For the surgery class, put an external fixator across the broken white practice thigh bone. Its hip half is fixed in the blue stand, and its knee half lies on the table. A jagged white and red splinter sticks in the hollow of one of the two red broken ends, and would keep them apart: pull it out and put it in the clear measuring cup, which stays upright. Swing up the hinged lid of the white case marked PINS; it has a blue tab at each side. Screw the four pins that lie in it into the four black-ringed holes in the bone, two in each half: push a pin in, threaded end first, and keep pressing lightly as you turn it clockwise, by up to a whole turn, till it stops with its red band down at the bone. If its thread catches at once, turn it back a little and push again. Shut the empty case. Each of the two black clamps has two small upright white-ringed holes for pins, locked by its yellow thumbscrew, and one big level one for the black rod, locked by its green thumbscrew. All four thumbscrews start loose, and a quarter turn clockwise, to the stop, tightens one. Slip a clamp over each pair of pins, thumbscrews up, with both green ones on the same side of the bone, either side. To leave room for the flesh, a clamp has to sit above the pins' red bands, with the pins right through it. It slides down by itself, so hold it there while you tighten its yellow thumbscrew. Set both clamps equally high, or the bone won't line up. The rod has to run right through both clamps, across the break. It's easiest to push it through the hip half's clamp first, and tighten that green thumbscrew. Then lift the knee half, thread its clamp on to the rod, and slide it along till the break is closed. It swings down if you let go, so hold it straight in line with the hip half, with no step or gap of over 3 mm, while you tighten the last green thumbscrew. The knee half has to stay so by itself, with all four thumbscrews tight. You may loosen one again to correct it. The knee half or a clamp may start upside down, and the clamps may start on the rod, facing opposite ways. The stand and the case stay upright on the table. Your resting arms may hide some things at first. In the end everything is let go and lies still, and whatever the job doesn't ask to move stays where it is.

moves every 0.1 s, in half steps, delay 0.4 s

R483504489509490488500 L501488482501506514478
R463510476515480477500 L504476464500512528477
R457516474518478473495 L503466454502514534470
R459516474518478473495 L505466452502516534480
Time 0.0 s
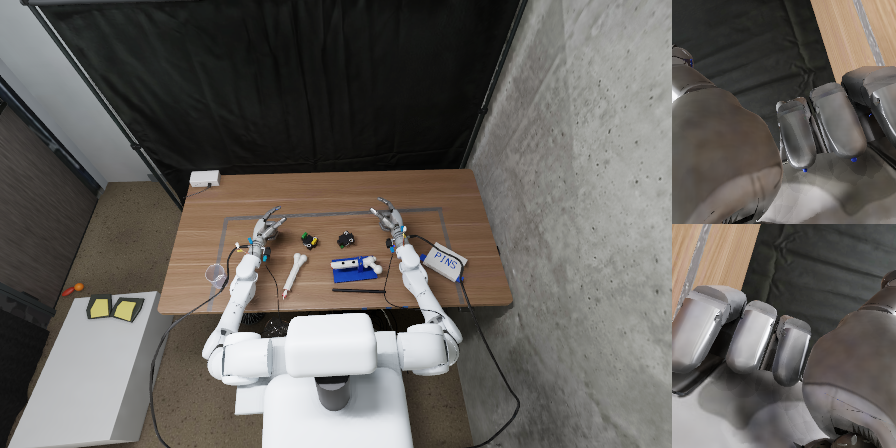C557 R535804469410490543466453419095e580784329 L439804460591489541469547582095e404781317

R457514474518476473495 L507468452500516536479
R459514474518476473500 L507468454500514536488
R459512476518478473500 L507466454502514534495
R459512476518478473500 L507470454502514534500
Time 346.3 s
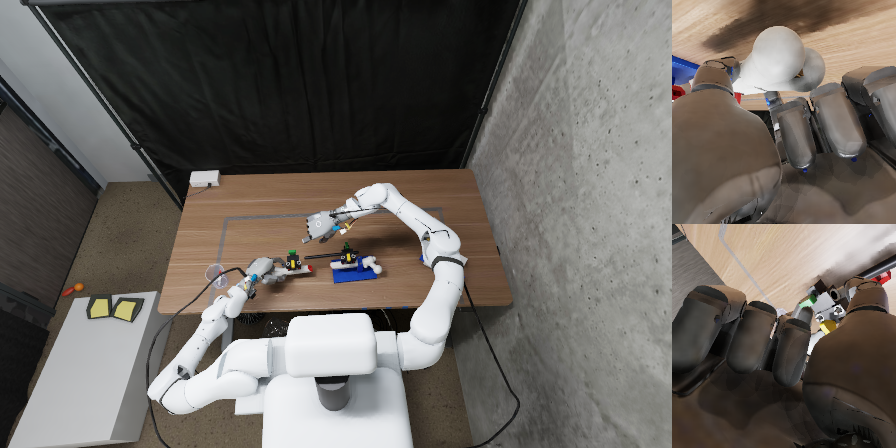C557 R474793424475593526597523509040e572728377 L441830408553583515487490599025e382764286

R508504508500494494500e469472508
R506504502e492484504
R512510501
R508510498
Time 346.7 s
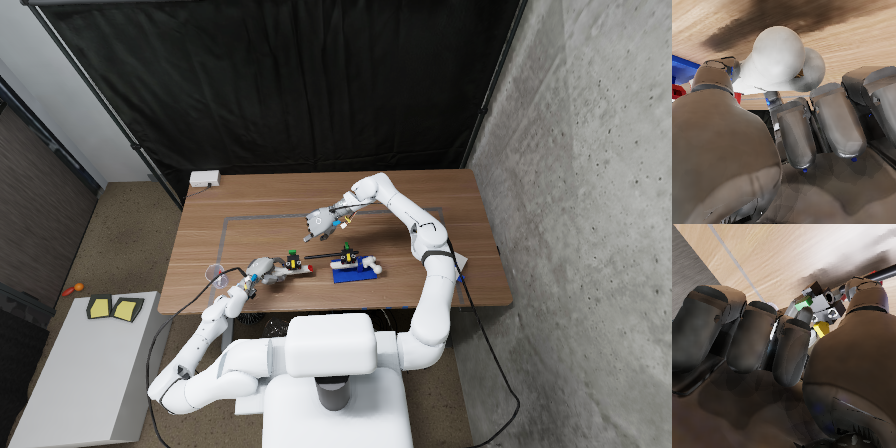C557 R474793426476594523596520520040e564724380 L441830408553583515487490599025e382764286

R504506496
R506506496
R504504498
R504504500
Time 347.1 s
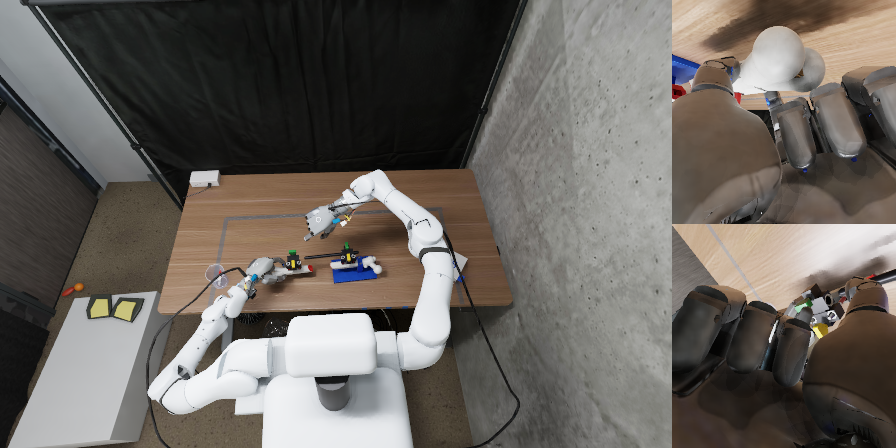C557 R474793427477594523596519520040e561721381 L441830408553583515487490599025e382764286

hold
hold
hold
L504500502
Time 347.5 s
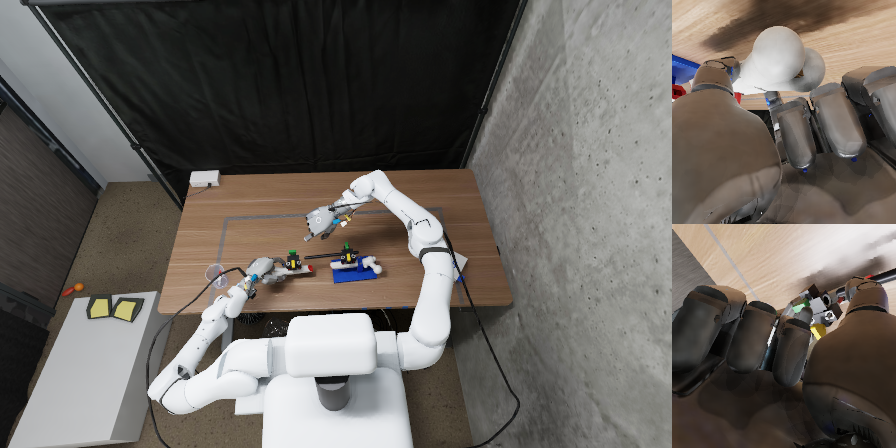C557 R475794427477595523596518521040e561721381 L441830408553583515487490599025e382764286

L510502505498502498490
L514502507
L512504509498502496490
L506504504
L506504504498502498490
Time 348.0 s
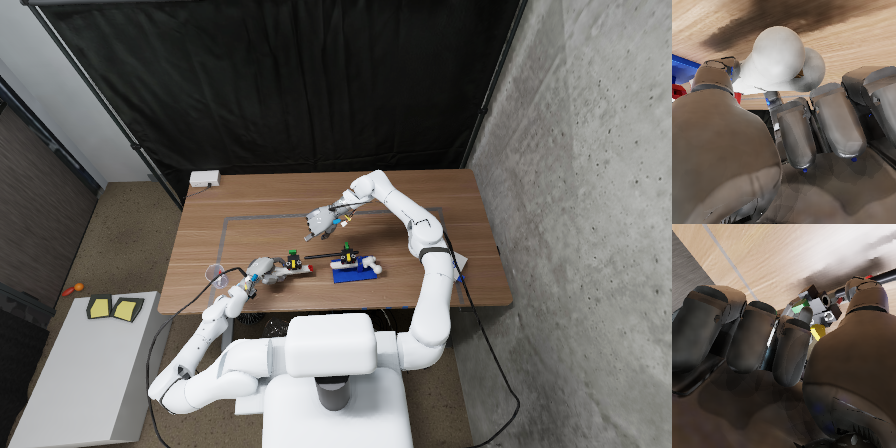C557 R475794427477595523596518520040e561721381 L442830408554583515487491599025e382764286

L510504505
L508502504
hold
hold
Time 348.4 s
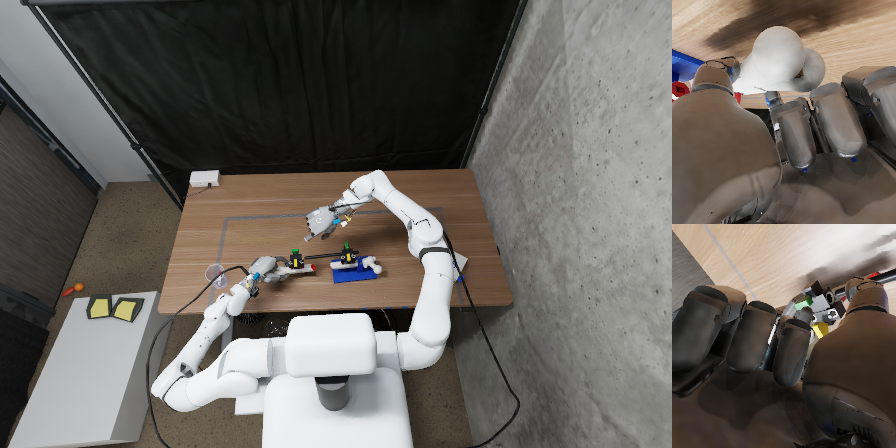C557 R475794427477595523596518520040e561721381 L444830409556582513489491599025e383766288

hold
hold
hold
hold
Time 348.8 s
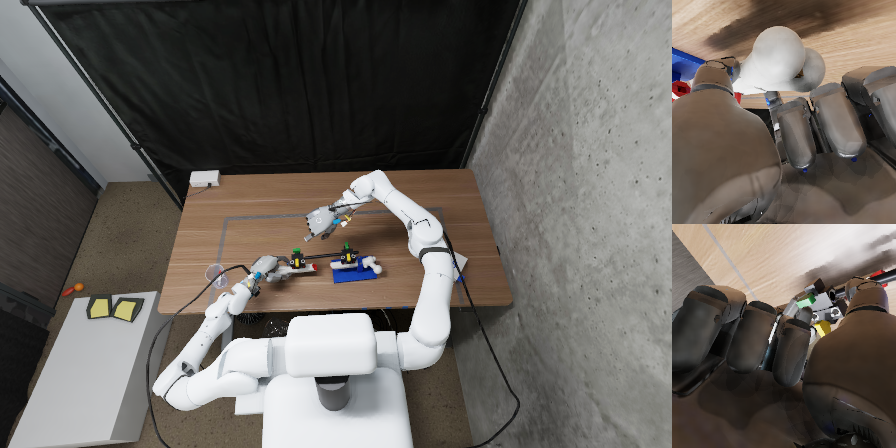C557 R475794427477595523596518520040e561721381 L445831410556582513489492599025e384766289

hold
L500502500
L502502500
L504502500
L508502500
L512500501
L514500501
L514500501
L514500501
L516498501
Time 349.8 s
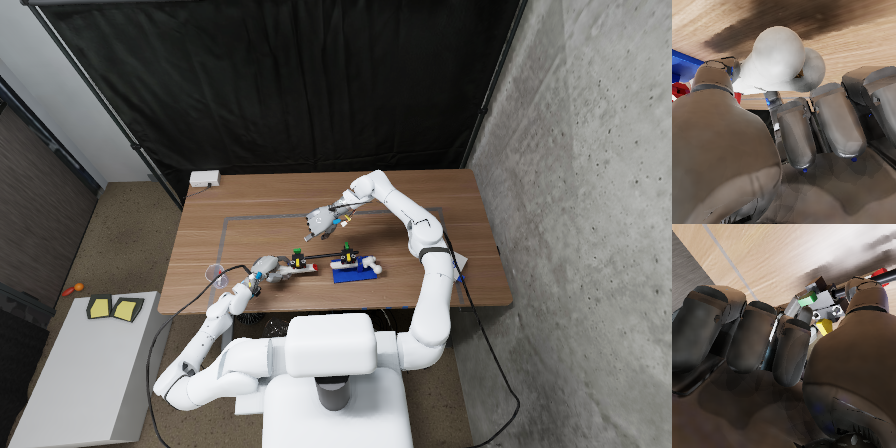C557 R475794427477595523596518520040e561721381 L447831410556582513489492599025e384767289

L516498503
L512498501
L512498501
L514498501
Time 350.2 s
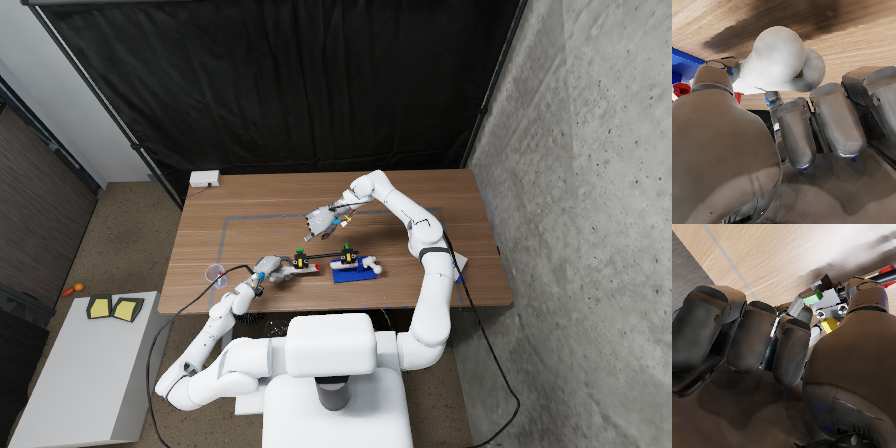C557 R475794427477595523596518520040e561721381 L449831410556582513489492599025e385768289

L516500501
L516500503
L516500503
L512498501
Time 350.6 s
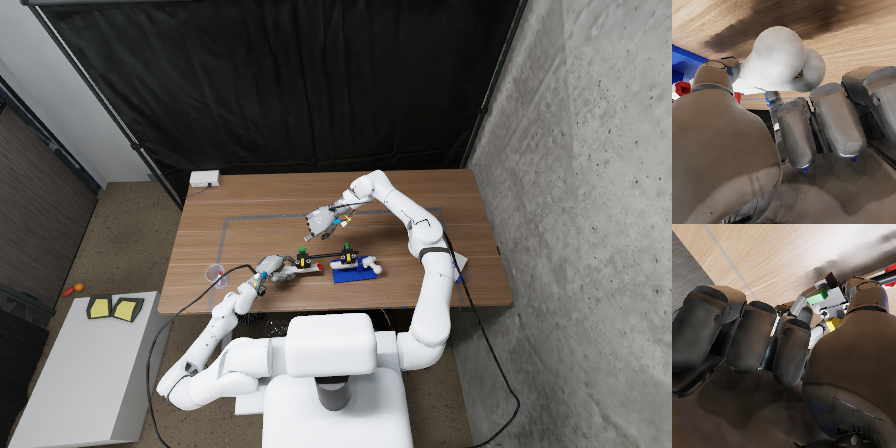C557 R475794427477595523596518520040e561721381 L451831410556582513489492599025e385769289

L514498501
L514500501
L514500501
L514500501
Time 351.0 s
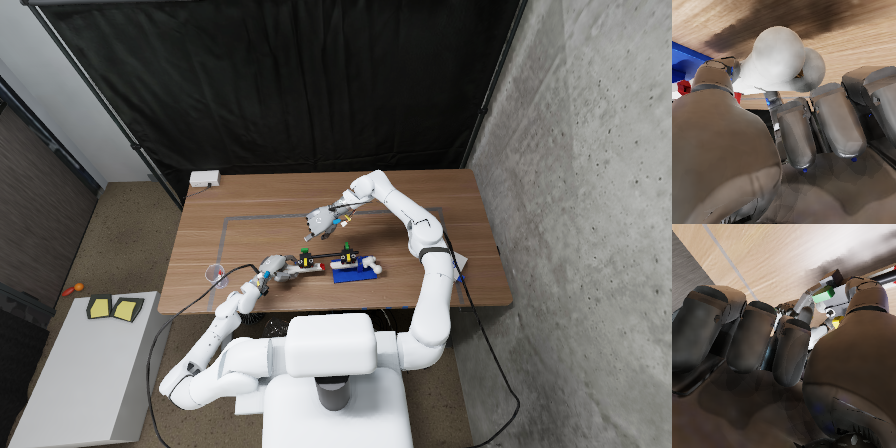C557 R475794427477595523596518520040e561721381 L454831410556582513489492599025e386770289

L516500501
L514500501
L514500501
L514498503
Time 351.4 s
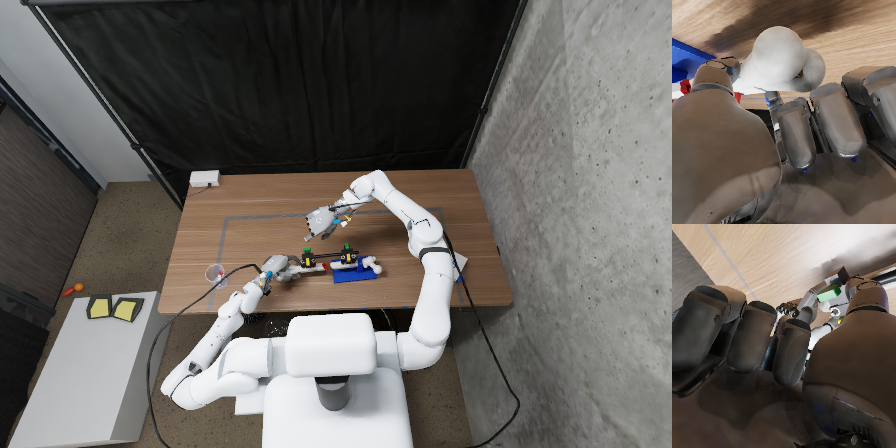C557 R475794427477595523596518520040e561721381 L456831411556582513489492599025e387771289

L514498501
L514500501
L516500501
L516500501
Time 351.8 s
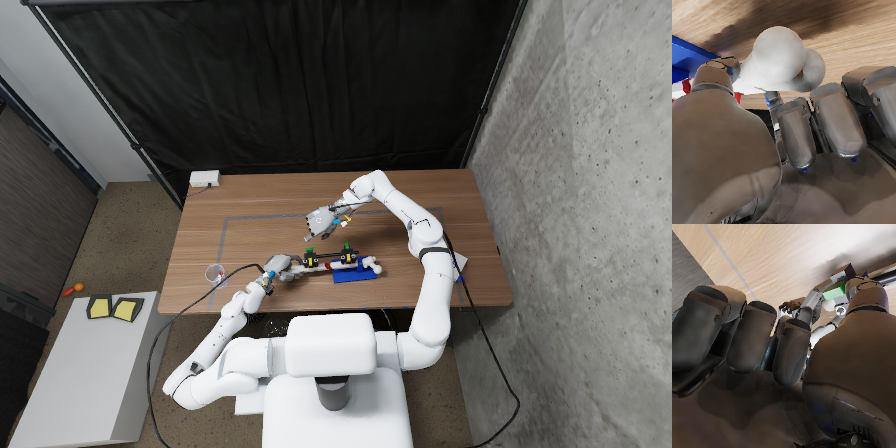C557 R475794427477595523596518520041e561721381 L459831411556582513489492599025e388772290

L514498501502502498490
L508498500
hold
hold
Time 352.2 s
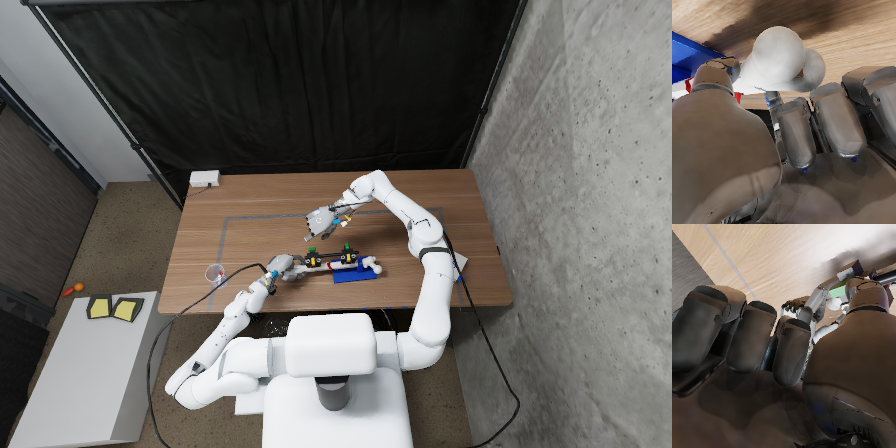C557 R475794427477595523596518520041e561721381 L462831411556582513489492599025e389773290

hold
R496508496500504492500 L502500502
R494516492501506484500
R491518487501506484500 L502500500
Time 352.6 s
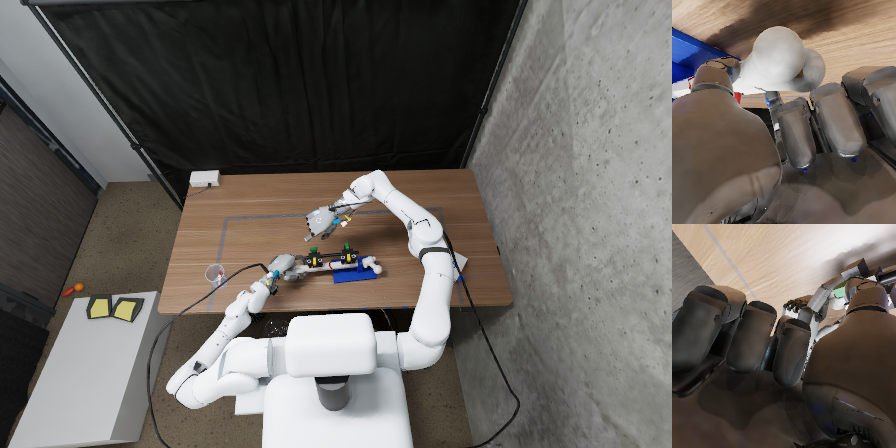C557 R475794427477595523596518520041e561721381 L463831411556582513490491599025e390773290

R489518487501506484500 L502500500
R493518488501506484500e488488501
R491514489501504488500e490482503 L504500500
R502516498503504486500
R502516496503504486500
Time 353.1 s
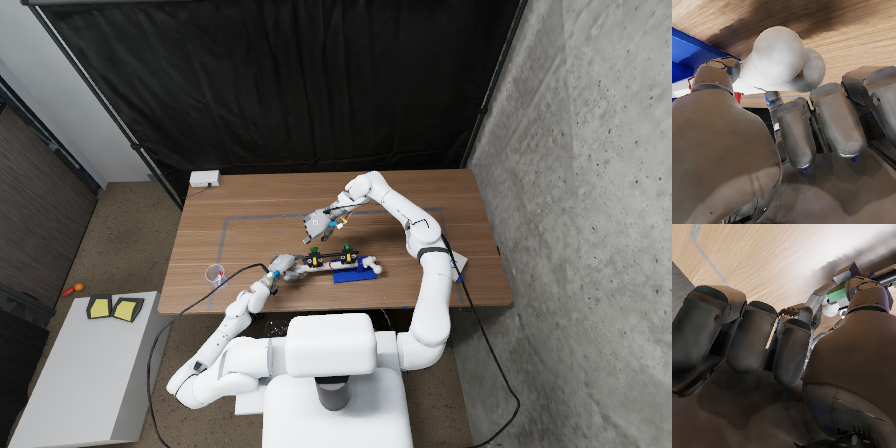C557 R475798426491596525599506515041e559721381 L463831411556582513490491599025e390773290

R496514494503504488500
R494514492501504488500
R496508494500502494500e490484501
R498504498e496484502
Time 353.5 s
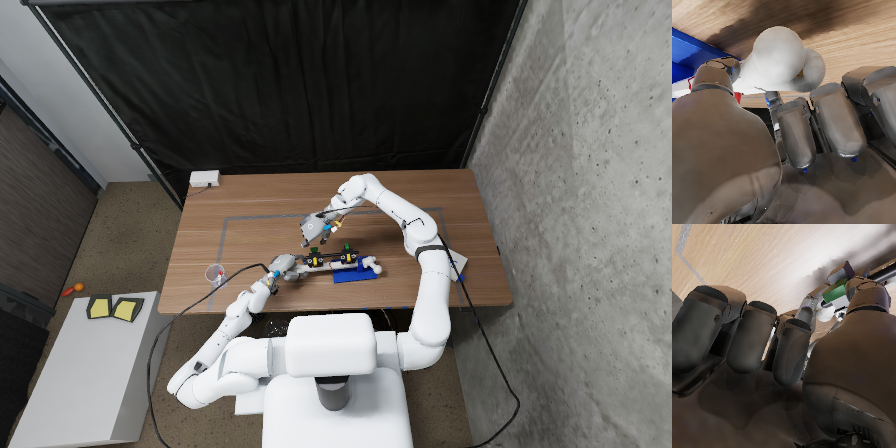C557 R474800424500597525599498511041e557719381 L463831411556582513490491599025e390774290

R508502504
R504502502
hold
hold
